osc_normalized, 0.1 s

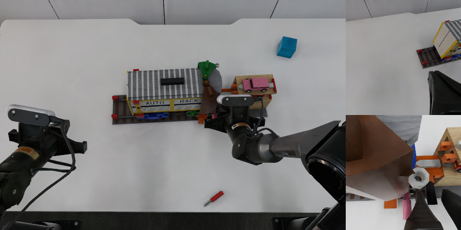R 333 -161 79, 71 3 -70, 2 -100 -2, 33. L 244 259 233, 75 -15 -65, -19 -98 1, 0. Camera 11 5 845, 38 0 -92, -2 -100 -1

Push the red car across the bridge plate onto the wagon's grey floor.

[-0.036, -0.028, 0.042, 0.018, -0.012, -0.012, 0.34, 0.000, 0.000, 0.000, 0.000, 0.000, 0.000, 1.00]
